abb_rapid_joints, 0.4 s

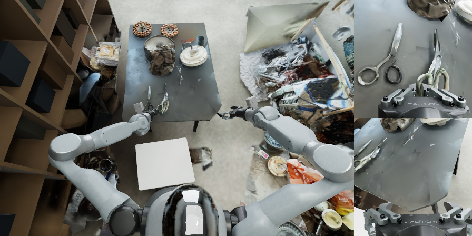R joints 76 46 -134 98 120 -13 -18, 567 -207 137, 43 47 -77, 53 -82 -21, 100. L joints 142 39 -85 -101 -143 -6 -29, 602 186 31, 63 -21 -74, 17 -90 40, 12. Camera 65 36 1211, 38 2 -92, 6 -100 0
T_ROB_R: MoveAbsJ [75.8,45.9,-134.2,97.6,120.4,-13.1,-18.1], vmax, fine, tool0;
T_ROB_R: g_MoveTo 99.9;
T_ROB_L: MoveAbsJ [141.8,38.6,-84.8,-101.4,-143.3,-5.9,-29.4], vmax, fine, tool0;
T_ROB_L: g_MoveTo 12.4;

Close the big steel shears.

T_ROB_R: g_MoveTo 101.0;
T_ROB_L: MoveAbsJ [141.8,38.4,-84.7,-101.3,-143.3,-6.0,-29.5], vmax, fine, tool0;
T_ROB_L: g_MoveTo 0.0;
